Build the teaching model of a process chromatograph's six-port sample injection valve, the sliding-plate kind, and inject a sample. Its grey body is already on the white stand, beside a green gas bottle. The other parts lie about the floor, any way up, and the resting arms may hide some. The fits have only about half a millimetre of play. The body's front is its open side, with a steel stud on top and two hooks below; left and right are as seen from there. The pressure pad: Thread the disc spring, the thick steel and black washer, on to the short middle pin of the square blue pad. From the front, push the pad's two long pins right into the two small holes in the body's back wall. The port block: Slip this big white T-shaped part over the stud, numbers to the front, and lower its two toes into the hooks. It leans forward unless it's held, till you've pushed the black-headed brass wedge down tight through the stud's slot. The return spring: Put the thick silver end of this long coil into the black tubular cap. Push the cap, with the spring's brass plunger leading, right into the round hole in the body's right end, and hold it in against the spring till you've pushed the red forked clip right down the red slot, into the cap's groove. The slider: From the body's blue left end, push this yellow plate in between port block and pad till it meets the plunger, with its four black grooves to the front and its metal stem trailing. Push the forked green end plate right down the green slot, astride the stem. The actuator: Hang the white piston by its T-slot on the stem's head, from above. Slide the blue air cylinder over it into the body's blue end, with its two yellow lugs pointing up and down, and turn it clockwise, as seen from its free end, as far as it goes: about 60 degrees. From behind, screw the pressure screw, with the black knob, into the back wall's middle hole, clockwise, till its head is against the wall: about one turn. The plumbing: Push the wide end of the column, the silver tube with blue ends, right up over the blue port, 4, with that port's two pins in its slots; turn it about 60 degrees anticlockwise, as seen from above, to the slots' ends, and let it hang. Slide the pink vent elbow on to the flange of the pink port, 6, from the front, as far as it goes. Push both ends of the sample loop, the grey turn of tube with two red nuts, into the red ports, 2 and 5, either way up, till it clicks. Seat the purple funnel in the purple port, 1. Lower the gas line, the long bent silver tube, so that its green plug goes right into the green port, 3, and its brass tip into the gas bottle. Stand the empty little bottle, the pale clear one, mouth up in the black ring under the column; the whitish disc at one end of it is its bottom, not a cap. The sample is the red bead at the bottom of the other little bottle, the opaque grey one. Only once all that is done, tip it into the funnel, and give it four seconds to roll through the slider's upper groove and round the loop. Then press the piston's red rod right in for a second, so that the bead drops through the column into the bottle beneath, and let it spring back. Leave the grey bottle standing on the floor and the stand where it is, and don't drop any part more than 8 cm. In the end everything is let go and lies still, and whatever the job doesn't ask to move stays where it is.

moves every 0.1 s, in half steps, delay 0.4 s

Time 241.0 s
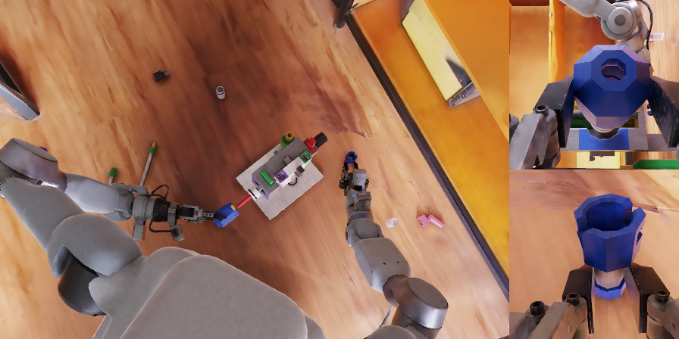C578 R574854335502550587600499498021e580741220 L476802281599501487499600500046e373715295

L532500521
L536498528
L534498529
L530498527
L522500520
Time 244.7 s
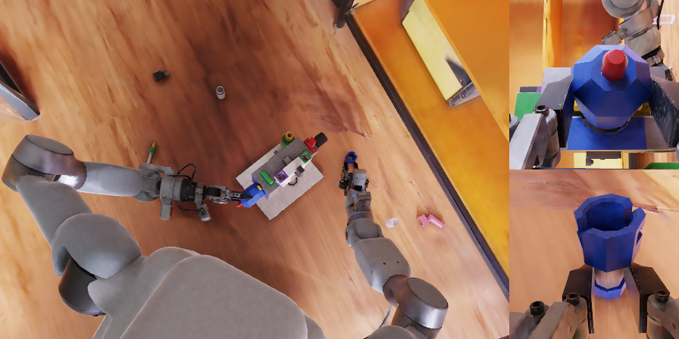C578 R574854335502550587600499498021e580741220 L494802294599501487499600500046e379720298

L506500506
L506500506
L505500504
L505500504
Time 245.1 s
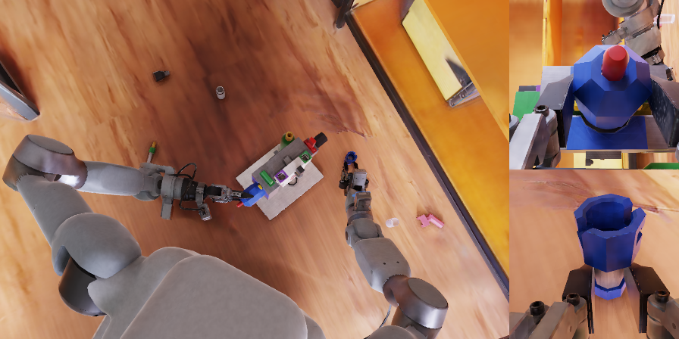C578 R574854335502550587600499498021e580741220 L495802295599501487499600500046e380720298

L505500504
L505500504
L505500504
L505500504
L505500504
L505500504
L505500504
L505500504
L505500504
L501500502
L497500499
L495500496502498499490
L492500493
L493500492
L495500496
L496500497
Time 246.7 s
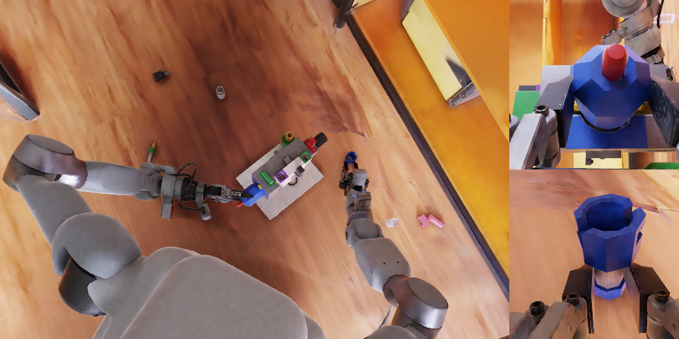C578 R574854335502550587600499498021e580741220 L495802295599501487499600500046e380720298

L496500497
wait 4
L501500502
L502500504
L505498504
L505498504
L506500503
L506502503
L506502503
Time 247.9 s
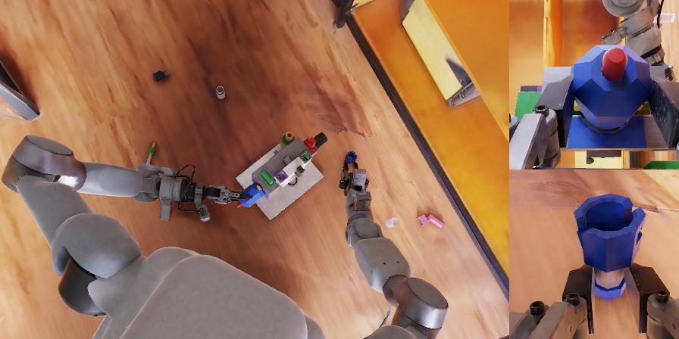C578 R574854335502550587600499498022e580741220 L494802294599501488499600500046e379720298

L506502506
L507500508
L507500508
L506500506
L506500506
L506500506
